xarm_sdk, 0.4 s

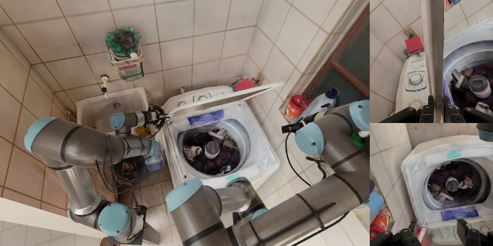R 323 -395 1084, 43 7 -90, -15 99 1, 62. L 547 144 844, 51 -69 -52, -81 -17 -56, 14. Camera -105 14 1737, 56 2 -83, 4 -100 0
right.set_servo_cartesian([323.3, -394.7, 1084.2, 179.6, 25.9, -171.6])
right.set_gripper_position(603)
left.set_servo_cartesian([547.3, 143.8, 844.2, -132.7, -40.0, -112.9])
left.set_gripper_position(140)

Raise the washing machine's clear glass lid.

right.set_gripper_position(606)
left.set_servo_cartesian([522.2, 134.9, 825.7, -126.4, -34.8, -116.8])
left.set_gripper_position(141)
